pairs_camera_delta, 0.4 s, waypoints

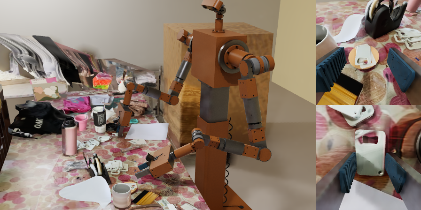R -228 161 2135, -25 93 26, -30 -33 90, 40. L -77 288 1571, -86 44 27, 11 -35 93, 57. Camera 904, 0 -94 -34

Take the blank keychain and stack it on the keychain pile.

R: position x=+36 y=-65 z=-94 rotation rx=-2.7 ry=-24.2 rz=-6.8 grip=-2 | L: position x=-12 y=-95 z=+63 rotation rx=-2.6 ry=+24.7 rz=+6.8 grip=+1
